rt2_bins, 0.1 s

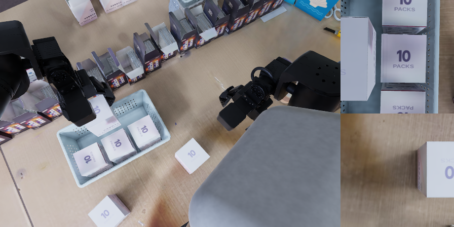R 230 -205 186, -1 9 -100, 99 15 0, 92. L 459 149 220, -17 1 -99, 5 100 1, 83. Camera 164 72 882, 25 -16 -95, -53 -85 0

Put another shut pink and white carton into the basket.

0 128 128 128 128 128 128 0 128 128 117 128 128 128 55
